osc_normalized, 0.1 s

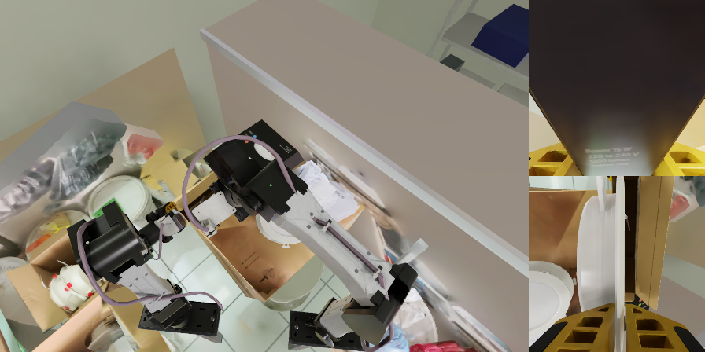R 231 88 298, 38 40 -83, 52 66 55, 4. L 288 266 51, 83 -50 -26, -55 -60 -58, 36. Camera -84 -12 890, 53 2 -84, 9 -100 3

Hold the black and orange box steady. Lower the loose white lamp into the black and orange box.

[0.021, 0.029, 0.015, 0.003, -0.003, 0.000, 1.00, -0.002, -0.004, 0.002, -0.009, 0.001, -0.003, 0.46]
